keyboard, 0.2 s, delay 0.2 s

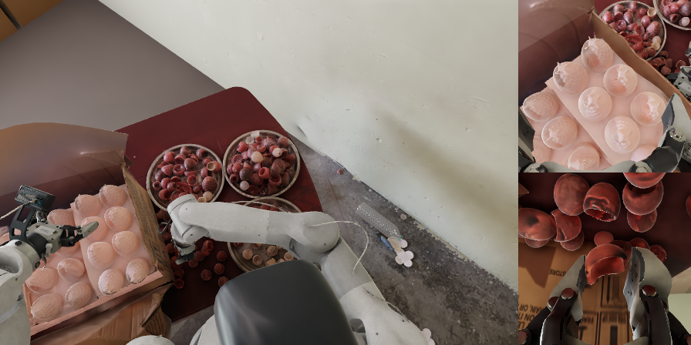R -248 1108 248, -26 96 -13, 54 3 -84, 37. L -448 827 278, 24 58 78, 95 2 -30, 126. Camera 1169, -1 91 42, 100 1 0

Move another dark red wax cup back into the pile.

R> a1 f5 k1 q1 x37
